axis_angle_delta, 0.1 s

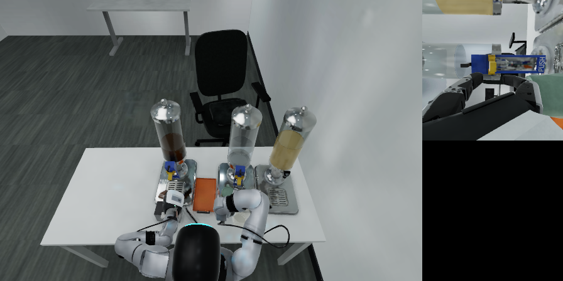R 343 -140 190, 94 -33 2, 2 -2 -100, 31, tips 12 110 169, 8 161 177, -1 112 104, -22 117 102, -41 127 102. L 288 157 90, 1 10 -99, 100 -6 0, 84, tips 13 88 167, 18 192 177, 17 112 102, 38 117 97, 57 126 94. Camera -128 -36 1108, 65 2 -76, 4 -100 0

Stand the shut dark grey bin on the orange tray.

right position: 0.0 0.0 0.0; gripper: 3.8; index: 0.0 0.0 0.0
left position: 0.0 0.1 -1.1; rotation: 0.05 0.87 0.49 0.5; gripper: 9.0; thumb: 0.0 0.1 0.0; index: 0.0 -0.1 0.0; little: 0.0 0.0 0.0
